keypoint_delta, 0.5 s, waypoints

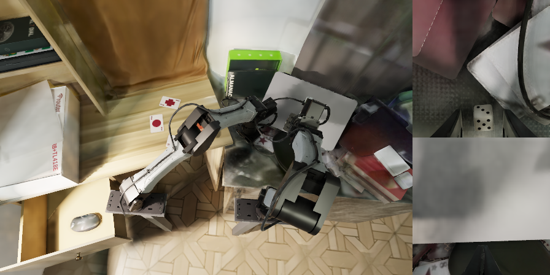R 362 743 445, 33 73 60, 88 -1 -47, 0. L 185 894 459, 4 100 3, 64 0 -76, 32. Camera 848, 1 89 46, 100 -1 0

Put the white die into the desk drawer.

R501501500500499500500500500 L499505501485500516512500484
